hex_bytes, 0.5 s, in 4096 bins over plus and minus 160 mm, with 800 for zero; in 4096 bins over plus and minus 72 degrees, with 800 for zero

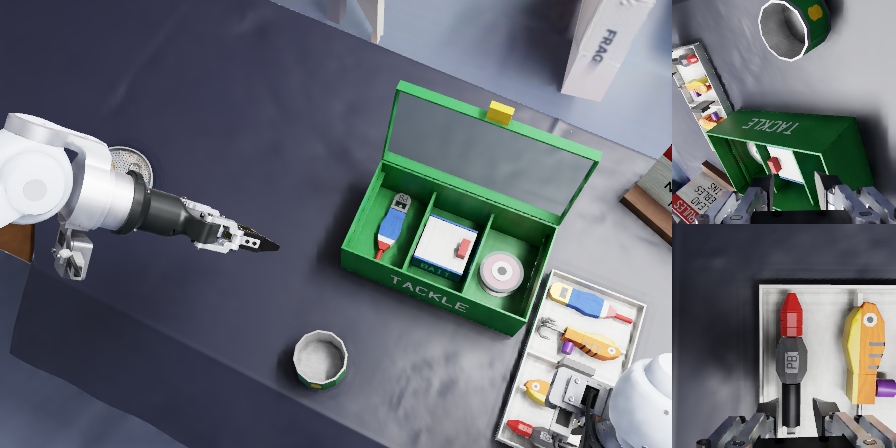R 310 985 96, 1 100 1, 37 -1 93, 26. L -88 833 320, 77 64 0, -53 64 56, 32. Camera 1026, 0 92 38, 100 0 0

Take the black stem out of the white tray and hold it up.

7FE7FB8EF803805802BDB800800800800800800A77
